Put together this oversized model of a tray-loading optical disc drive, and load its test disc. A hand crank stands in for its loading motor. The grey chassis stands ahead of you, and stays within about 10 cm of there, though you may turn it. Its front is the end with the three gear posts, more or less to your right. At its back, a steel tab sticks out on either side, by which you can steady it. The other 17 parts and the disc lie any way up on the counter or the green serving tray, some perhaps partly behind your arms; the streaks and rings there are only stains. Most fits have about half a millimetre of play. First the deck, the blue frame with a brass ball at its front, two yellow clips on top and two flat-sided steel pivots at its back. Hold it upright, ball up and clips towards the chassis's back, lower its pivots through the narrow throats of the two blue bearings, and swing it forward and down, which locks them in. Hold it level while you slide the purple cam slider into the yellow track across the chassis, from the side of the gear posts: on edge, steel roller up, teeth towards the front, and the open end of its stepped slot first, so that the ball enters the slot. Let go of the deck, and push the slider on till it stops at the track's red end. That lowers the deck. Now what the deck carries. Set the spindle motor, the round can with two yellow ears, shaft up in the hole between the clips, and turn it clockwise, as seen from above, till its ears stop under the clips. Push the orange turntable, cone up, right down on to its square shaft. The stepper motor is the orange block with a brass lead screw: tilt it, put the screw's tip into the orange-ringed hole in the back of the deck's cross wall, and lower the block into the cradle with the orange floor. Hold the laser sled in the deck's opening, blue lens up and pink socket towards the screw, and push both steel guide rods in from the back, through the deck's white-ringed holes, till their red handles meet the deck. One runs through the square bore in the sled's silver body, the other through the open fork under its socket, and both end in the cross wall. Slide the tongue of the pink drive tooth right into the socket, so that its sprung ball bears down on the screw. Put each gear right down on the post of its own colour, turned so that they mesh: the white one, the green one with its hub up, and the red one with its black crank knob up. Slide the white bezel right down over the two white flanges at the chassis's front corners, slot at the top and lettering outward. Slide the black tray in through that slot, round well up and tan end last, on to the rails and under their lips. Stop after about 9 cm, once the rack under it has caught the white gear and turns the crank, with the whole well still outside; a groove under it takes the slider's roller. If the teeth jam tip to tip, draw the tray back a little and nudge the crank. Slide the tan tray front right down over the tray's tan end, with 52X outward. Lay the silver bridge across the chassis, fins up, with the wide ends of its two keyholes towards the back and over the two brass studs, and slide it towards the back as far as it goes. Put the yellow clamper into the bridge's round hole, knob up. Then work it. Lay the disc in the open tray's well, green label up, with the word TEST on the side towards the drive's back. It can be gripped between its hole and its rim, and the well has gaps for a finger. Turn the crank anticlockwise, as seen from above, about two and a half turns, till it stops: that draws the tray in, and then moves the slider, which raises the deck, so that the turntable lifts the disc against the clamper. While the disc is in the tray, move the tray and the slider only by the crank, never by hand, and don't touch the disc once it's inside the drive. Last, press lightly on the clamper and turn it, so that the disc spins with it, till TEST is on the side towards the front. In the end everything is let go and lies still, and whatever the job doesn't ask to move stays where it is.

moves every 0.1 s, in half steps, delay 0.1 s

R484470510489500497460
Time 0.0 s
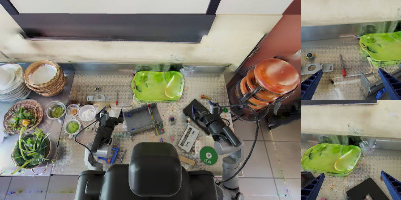C566 R579732350473529592596504527104e603736234 L448757351515525596599498485103e433753221

R470440520478500495460
R455410525477498489460
R450408524474498488461
R441430487472496488473
R434460450469498489489
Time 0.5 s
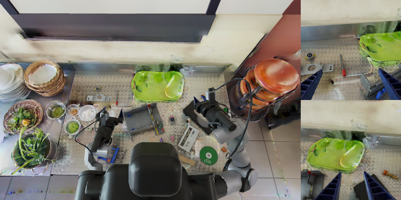C566 R568715352475553581596506526033e614716259 L448757351515525596599498485103e433753221

R429484420466498488500
R428494406466498486500e510374551
R429496402468498485500e499368548
R433498401468498485500
R433504403466498488500
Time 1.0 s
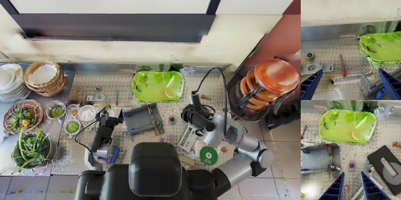C566 R551713330481577561597505524032e615691276 L448757351515525596599498485103e433753221

R434508407469498489500e443424563
R452544421469498489500e460452539
R472580435466498488500
R480604435464498488500
R485610438464498488500e480526521
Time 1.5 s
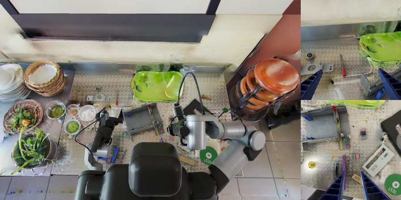C566 R538725309489594533597504523032e603681289 L448757351515525596599498485103e433753221

R487612437462498489500e481526517
R489610439462500489500
R487612437462500489500
R486612435462500489500
R486610435462502489500e467544516
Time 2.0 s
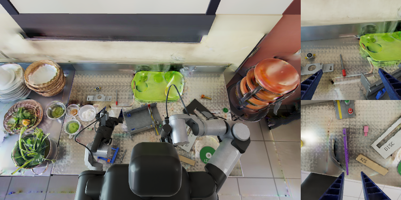C566 R534754293498600501597502524032e596693295 L448757351515525596599498485103e433753221

R487608437464502488500e466540514
R495586454472500488500
R495566462478500493500
R498534482489500497500
R501510494e497494503
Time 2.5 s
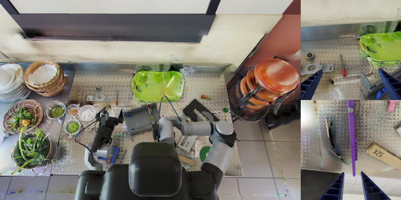C566 R531776280506597476597500523032e589704297 L448757351515525596599498485103e433753221

Re499488504
hold
hold
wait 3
R502506500
R504510499
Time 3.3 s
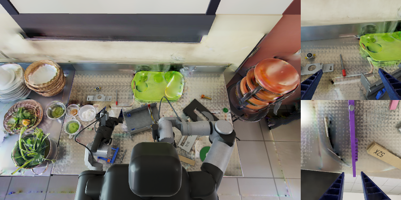C566 R531777280506597475597500524032e588703298 L448757351515525596599498485103e433753221

R506512499
R506512499500500502500e508488498
R503514497e506488501
R503512497
R501512496
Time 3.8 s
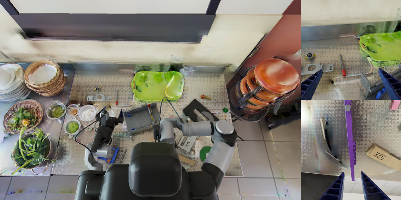C566 R532780279505597475597501523032e590703297 L448757351515525596599498485103e433753221

R501512496
R501514496
R499514496
R499514496
R501512496
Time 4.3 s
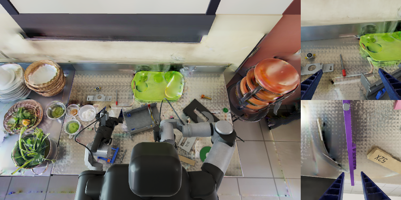C566 R532783279505597475597501523032e590704297 L448757351515525596599498485103e433753221

R501514496
R499514496
R499514494
R499512496
R499508496
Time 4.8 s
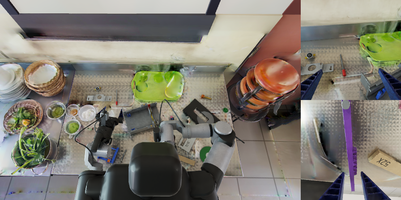C566 R532786278505597475597501523032e590706296 L448757351515525596599498485103e433753221

hold
hold
hold
hold
R500500500502500500468
R500500500502500500468
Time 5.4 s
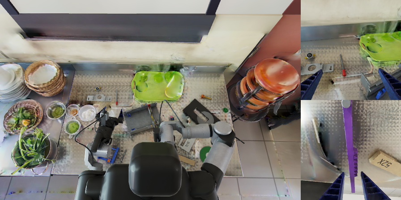C566 R532787278505597476597500523017e590706296 L448757351515525596599498485103e433753221

R500500498500500500483
R500500500500500500494
R500500500500500500494
R500500500500500500494
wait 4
R498470507
R497442513
R481454556502492500494
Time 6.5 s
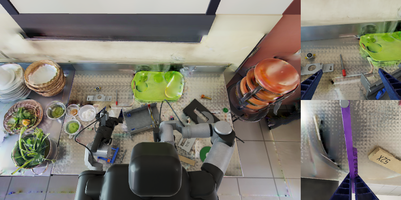C566 R532781278506597475597500523007e588705297 L448757351515525596599498485103e433753221

R470478590500486500494
R471498583500492500494
R480512562500496500494
R491520531
R498522511e491494504
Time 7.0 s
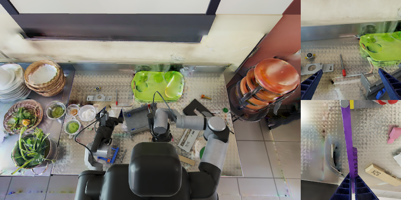C566 R527781295508597475595501531007e581702302 L448757351515525596599498485103e433753221

R500514500e495492503
R502502501
hold
hold
R501502504502502500494
R501504506504502499494
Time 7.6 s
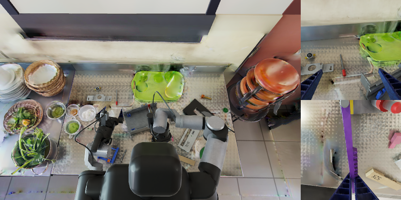C566 R527783295508597475595500531007e580702302 L448757351515525596599498485103e433753221

R500504508
R498500507
R498500509
R498498507
R498498507
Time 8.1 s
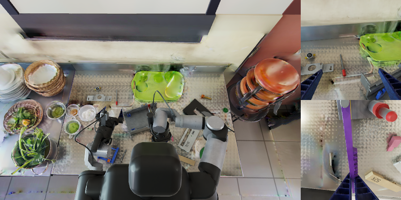C566 R526784297508597477595500530007e579701302 L448757351515525596599498485103e433753221

R498498507
R496498507e495486505
R494498510e495486505
R497500511
R497500511
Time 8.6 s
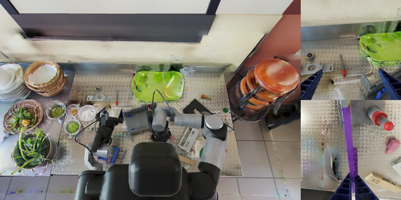C566 R526784298508597477595500531007e578700303 L448757351515525596599498485103e433753221

R497500511
R495500514
R497498511
R497498511
R495498512
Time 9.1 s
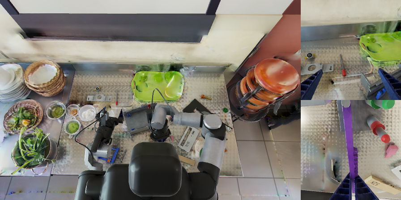C566 R525784301508597476595500531007e576700304 L448757351515525596599498485103e433753221

R495498512
R495498514
R495498514
R495498514
R495498514
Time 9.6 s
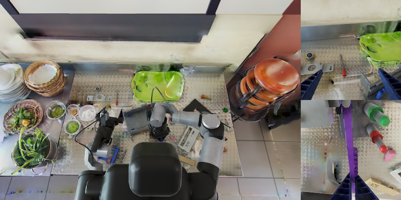C566 R524784304508597477595500531007e575700304 L448757351515525596599498485103e433753221

R495498514
R495498512
R495498512e493488504
R495498514e493486504
R497498513
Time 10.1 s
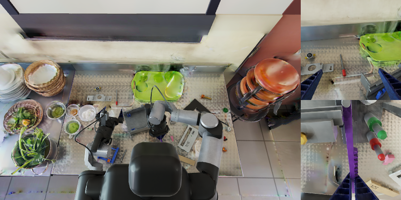C566 R523784308508597477595500531007e572699305 L448757351515525596599498485103e433753221

R497500511
R495500514
R497500511
R498498507
hold
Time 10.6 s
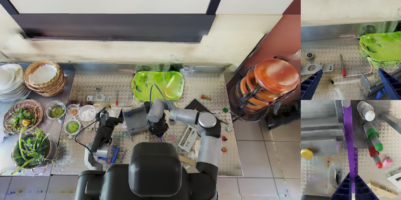C566 R522784310508597477595500531007e571699305 L448757351515525596599498485103e433753221

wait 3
R500502500
R500504500
R500506500
R500508500
R500506500
R502504500
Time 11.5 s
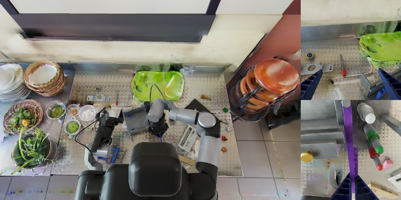C566 R522784310508597477595500531007e570699305 L448757351515525596599498485103e433753221

hold
hold
R500502500500502500514 L500500500500500500460
R500502500500502500509 L500500500500500500460
R500502500500500500505 L500500500500500500460
L500500500500500500460
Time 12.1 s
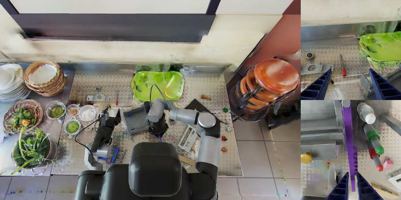C566 R522785310508597476595500530016e570699305 L448757351515525596599498485064e433753221

L500500500500500500460
L500500500500500500472
L500500500500500500487
hold
hold
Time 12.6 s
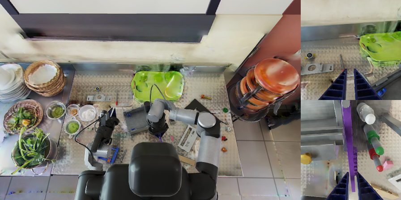C566 R522785310508597476595500530016e570699305 L448757351515525596599498485014e432753222

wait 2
R499486502 L471490493486492483500
R499472506 L442480483471484464500
R497460511 L419462480467476457500e436492549
R497458511 L411460480464474453500e412482562
R496466509 L409458481462470456500
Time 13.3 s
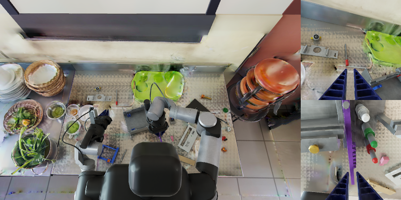C566 R521778311508597476595500531016e570696306 L434753346513546588593464505014e424752231

R498474507 L407458479463464458500
R499484504 L415462473463462459500
R499492502e500482502 L418468466463460459500
Re499482502 L437480445464456461500e437456530
L455490424464452463500e433452494
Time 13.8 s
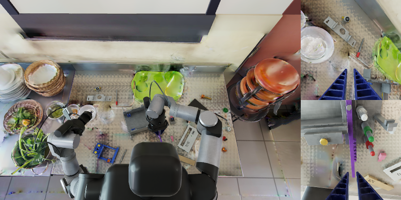C566 R521775312508597476595500530016e570693306 L415746338508569572566442548014e408744246

L462500410464452470500
L461500409464450470500
L463502406463446474500e420410431
L461504407464444480500e434406432
L468508411465444484500
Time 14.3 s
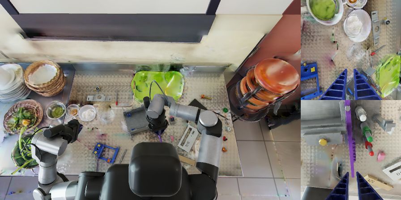C566 R521775312508597477595500530016e570692307 L405746312502589545509455589014e389725236

L473512416465442482500
Re500488500 L504534441466440488500e472436480
Re498486500 L530558462468438493500e475440508
L552574469468442495500
L555578474466440496500
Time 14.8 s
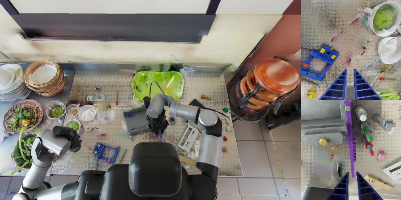C566 R521775312508597477595500530015e569690307 L408756298495599515450485585014e381709235

L559576480469442501500e485448582
L557576482471440507500e494456594
L552576477469442509500
L553572481472442511500
L546558487478454510500e534544572
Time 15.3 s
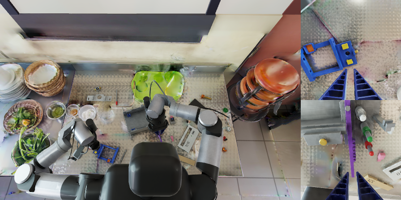C566 R521775312508597476595500530015e569690307 L421774293491599486413499550014e381706253

L535542492483468508500e525520554
L516520496491484504500
L504506499
hold
hold
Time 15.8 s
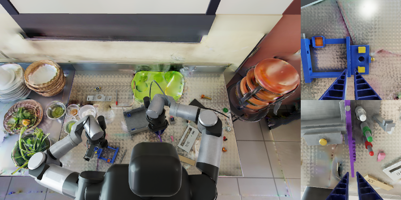C566 R521775312508597476595500530015e569690307 L427782292491596474405499532014e386712262

hold
L501506498
L503512495
L502514493
L502512493498500500500e495472512
L503514495e494464516
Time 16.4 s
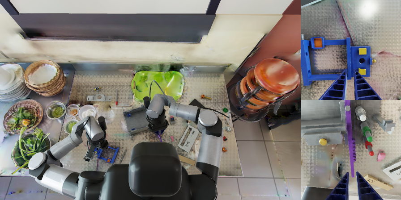C566 R521775312508597476595500530015e569690307 L428784291491596474405499532014e386713262

L498514499
L499514494
L499512496
L499514496e498480507
L499516496e496478509
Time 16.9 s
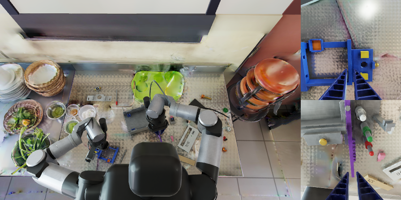C566 R521775312508597476595500530015e569690307 L428787290490596474405499532014e385709264

L497514497
L499512496
L500506498
hold
hold
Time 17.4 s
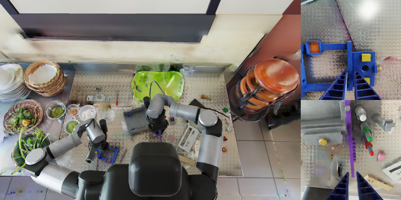C566 R521775312508597476595500530015e569690307 L427790289490596474405499532014e385707264

hold
L500502500498498500486
L500502500498500500486
L500500500500500500494
L502500500500500500494
L502500500500500500494
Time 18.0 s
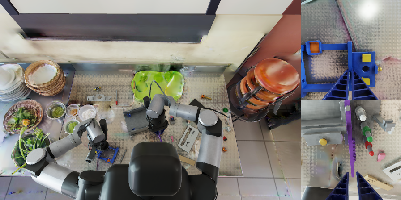C566 R521775312508597476595500530015e573688305 L427790289490596473405499531007e384704263

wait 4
R533482525517500502500 L501464504503504495494
R565462548534498504500 L502426508504508491494
R585446562544496504500 L508410533515528476494
R587442563548496505500 L514410548524544461494
R590440565548496505500 L512410551527546460494
R590442565548496505500 L510410549529546460494
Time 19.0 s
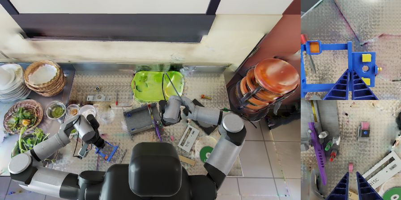C566 R543762329504599516595491530015e593678296 L431768297510599486421516559007e381684257

R572452550540496505500e578486432 L510410549532546463494
R554466534528498504500e557496445 L506422542530538472494
R525484517513498503500 L499450531523522484494
R505496505 L496448536527524483494
L502458526519520487494e510476481
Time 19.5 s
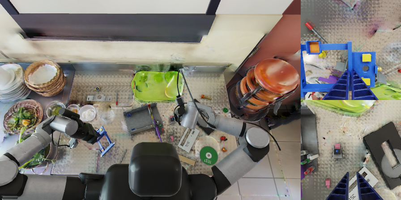C566 R555755337501593537595487529015e607674284 L434751305533594502449516584007e386655249

L503444536525522484494
L512420542541538476494
L507408554552538475494
L518420555552536477494
L526430557552536477494
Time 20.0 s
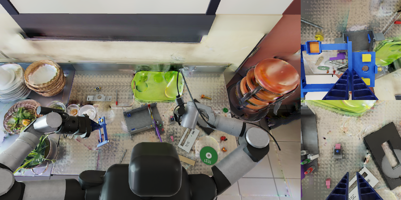C566 R555755337501593537595487530015e607674284 L437733315554582519479491597007e387652243

L547458565557534480494
L561484572560528483494
L573494571560526485494
L575496570563526487494
L572498567563522489494
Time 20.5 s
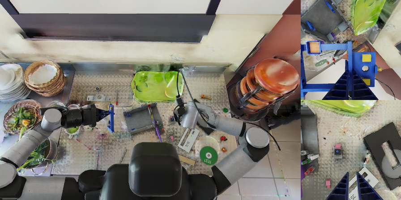C566 R554755338501593537595487530015e607674284 L452726333574555539502440580007e382665248

L568500568563516489494
L557524531564510491494
L543544500566506492494
L537564473568502494494e502680442
L533574459566498492494e530700421
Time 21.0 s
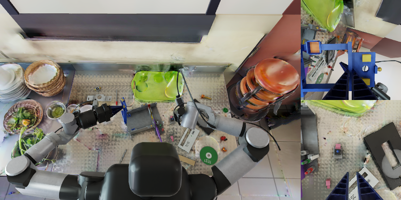C566 R554755338501593537595487530015e607674284 L468732341583521551506405530007e380693253

L522570464552498494494
L516566473542498496494
L506548490522498499494e550584467
L498534500e529544485
L493510506
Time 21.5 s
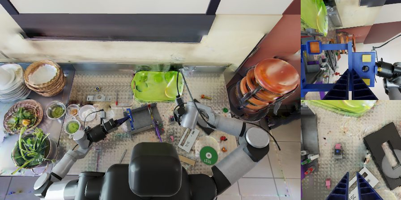C566 R554755338501593537595487530015e607674284 L474749334583498555503400493007e390728239

L496504501
hold
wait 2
L498504500
L498510500
L498512500
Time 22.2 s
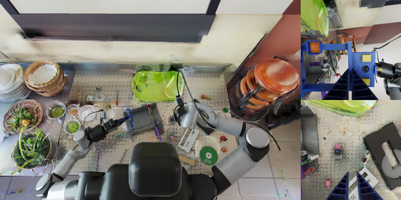C566 R554755338501593537595487530015e607674284 L473750334583498555503400493007e392730239

L500512500500502498494
L500512500
L498512500
L500512500
L500512500
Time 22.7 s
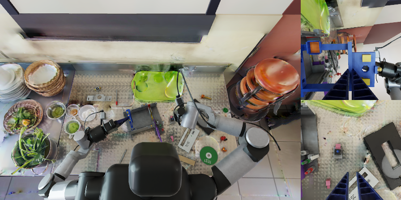C566 R554755338501593537595487530015e607674284 L473754334584498555502400493007e393732239

L500510500
L500508502
L502506500
L501504498
L500504500496500499494
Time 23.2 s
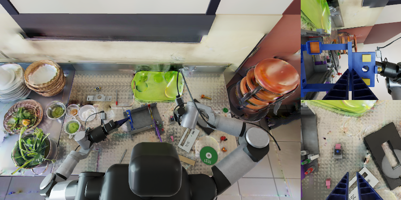C566 R554755338501593537595487530015e607674284 L473756334584498555502400493007e394733239

L499506502493500498494
L499506504491500496494
L499506504491500496494
L501508504493502498494
L501510504493502498494
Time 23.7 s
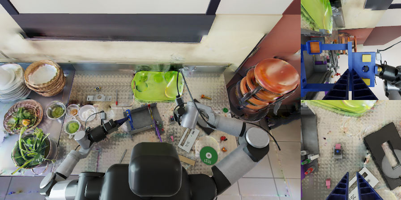C566 R554755338501593537595487530015e607674284 L473757335583499555499400499007e394733241

L500512502
L500514500
L500514500
L500512500
L500510500
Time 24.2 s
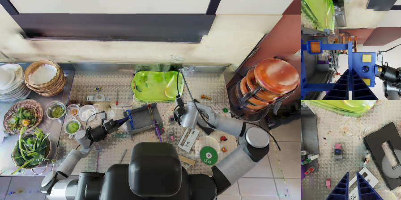C566 R554755338501593537595487530015e607674284 L473759336584499555498400501007e395734242

L500510500
L502506500
L500504500
L500504500
L500504500
L500504500
L500504500
L500504500
hold
L511502503494500516494
L523498509487500532494
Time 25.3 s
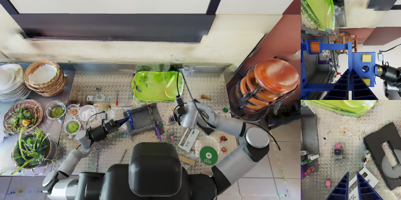C566 R554755338501593537595487530015e607674284 L473760336584501555500400502007e394732244

L529500509487502538494
L531504507489502538494
L531506507491500537494
L529508507488500536494
L530512505489504531494
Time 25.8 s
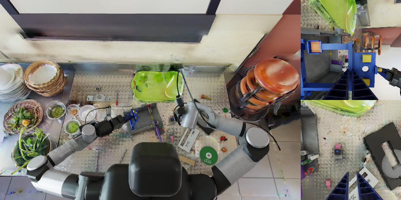C566 R554755338501593537595487530015e607674284 L481762339578535553532406514007e385711258

L515508503495502522494
L516506500495502520494
L511506503494500518494
L514512505492502527494
L520518507490500533494
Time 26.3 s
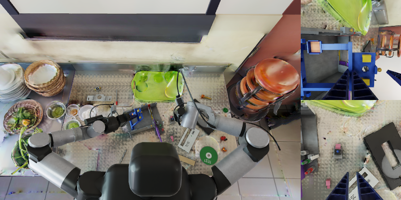C566 R554755338501593537595487530015e607674284 L486764341568555549552417521007e392686280

L520522507487502540494e589408577
L518524506498504525494e563462548
L509518504500500510494
L500508500
L498504499
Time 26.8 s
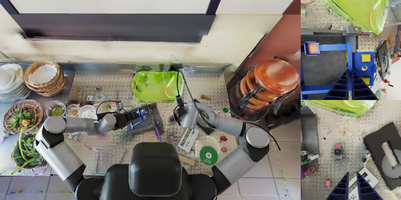C566 R554755338501593537595487530015e607674284 L490768342558567546566428522007e403675291

L498504499
L498504499
L498504499
L498504499
L498504499
L498504499
L498504499
L496504499
L495504497
L497504497
L498504499
L496504499
L496504499
L498504499
L498504499
L495502497
L495502497
L498504499
L498504499
L498504499
L498504499
L498504499
L496504499
L486492493502500489494
L474482488501500477494
L474484488502498473493
L477490491506498474494
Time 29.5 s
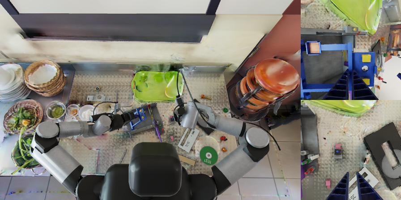C566 R554755338501593537595487530015e607674284 L487765341565560547558421521007e396680285

L479490491506498474494
L477492491506498472494
L484496494502498483494
L485498496503498485494
L486498493504500485494
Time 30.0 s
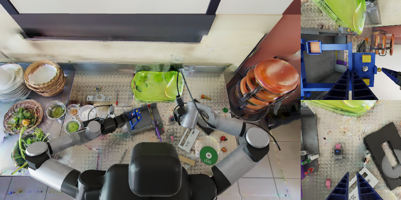C566 R554755338501593537595487530015e607674284 L483763339575543550541410516007e385700268

L484498494504498483494
L484500494503498485494
L484500494503498485494
L484500494504500483494e509556453
L488500495503500487494e510542465
